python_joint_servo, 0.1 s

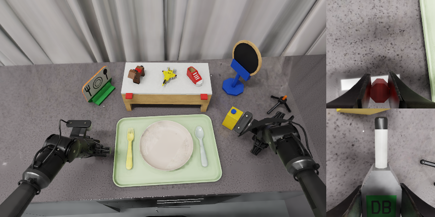R joints -1 74 -48 -18 41 -44, 308 -353 65, 47 -24 -85, 67 -53 52, 38. L joints -12 71 -46 4 48 -10, 263 242 43, 35 -2 -94, -9 -100 -2, 18. Camera 4 -2 722, 53 0 -85, -2 -100 -1
right.servo_j([-0.018, 1.285, -0.840, -0.322, 0.709, -0.773])
right.gripper.move(0.038)
left.servo_j([-0.216, 1.242, -0.797, 0.063, 0.835, -0.179])
left.gripper.move(0.018)

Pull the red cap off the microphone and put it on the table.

right.servo_j([-0.019, 1.282, -0.838, -0.323, 0.706, -0.776])
right.gripper.move(0.000)
left.servo_j([-0.217, 1.260, -0.759, 0.051, 0.778, -0.185])
left.gripper.move(0.000)
